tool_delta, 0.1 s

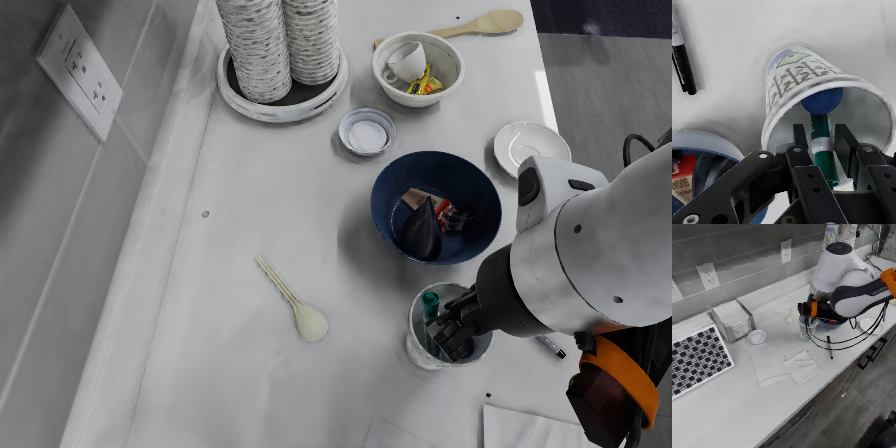R 120 460 120, -25 97 7, -74 -15 -66, 27. Camera 573, 0 89 45, 100 0 0

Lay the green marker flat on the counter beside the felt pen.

R497503507499500501501
